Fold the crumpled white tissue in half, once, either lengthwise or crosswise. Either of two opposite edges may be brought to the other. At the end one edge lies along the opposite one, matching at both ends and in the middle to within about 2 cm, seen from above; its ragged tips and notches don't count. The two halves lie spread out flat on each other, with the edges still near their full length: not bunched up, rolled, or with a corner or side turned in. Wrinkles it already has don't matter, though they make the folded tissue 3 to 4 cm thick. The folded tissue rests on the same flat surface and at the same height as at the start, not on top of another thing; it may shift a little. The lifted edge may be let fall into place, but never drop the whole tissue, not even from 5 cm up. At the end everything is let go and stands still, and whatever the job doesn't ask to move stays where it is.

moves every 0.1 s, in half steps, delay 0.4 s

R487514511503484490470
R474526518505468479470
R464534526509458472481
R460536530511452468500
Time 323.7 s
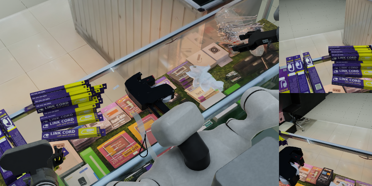C550 R585705480430559541551500586062e646700418 L440703371472557577594500534062e476694273

R460538530510450465500
R460536530512450467500
R460538530511450468500
R460538530511452468500
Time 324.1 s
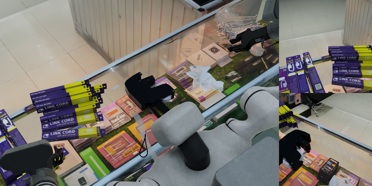C550 R580712484432569527528490596033e642695428 L440703371472557577594500534062e476694273

R461536529511452468500e434456563
R463538527511450468500e426462560
R465538531512450469500
R463542527512450469500
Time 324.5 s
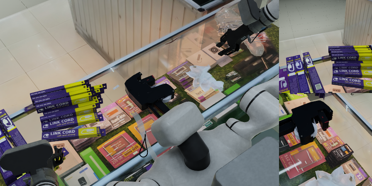C550 R573723490445583509488481598033e632687443 L440703371472557577594500534062e476694273

R462548522511450468500
R463550520510448470500
R467554518510448470500
R468558516509450467500
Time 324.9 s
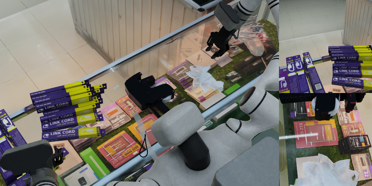C550 R568733496465594499450482585033e617681456 L440703371472557577594500534062e476694273

R475544511506462475500
R478532506505474484500
R489516505503488492500
R494506501e498494499
